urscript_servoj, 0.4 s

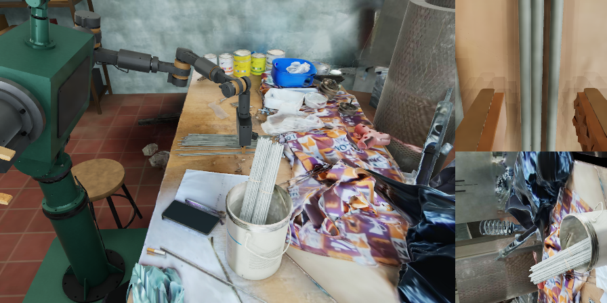R joints 157 11 120 144 106 -89 -33, 182 -495 497, 92 0 -39, -39 -2 -92, 72. L joints -3 85 -3 -56 -77 83 -52, 564 228 24, 1 1 -100, 3 -100 -1, 21. Camera 469 -833 772, 3 81 -58, 100 -3 0
servoj([2.7362, 0.1869, 2.0928, 2.5141, 1.8444, -1.5504, -0.5716]) # right
rq_move(0) # right
servoj([-0.0504, 1.4749, -0.0586, -0.9753, -1.3362, 1.4561, -0.9130]) # left
rq_move(180) # left

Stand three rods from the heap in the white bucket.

rq_move(2) # right
servoj([-0.0412, 1.4755, -0.0532, -0.9689, -1.3347, 1.4407, -0.9039]) # left
